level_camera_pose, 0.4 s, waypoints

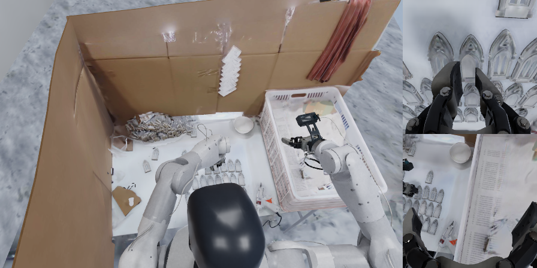R 380 830 545, -21 60 77, 97 2 25, 126. L 62 1188 585, -2 100 7, 99 1 15, 16. Camera 1214, -1 83 56, 100 1 0
R595708386479560577597502525126 L516797396498600507599501515016

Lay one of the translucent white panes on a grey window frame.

L516798396499600506599500515031
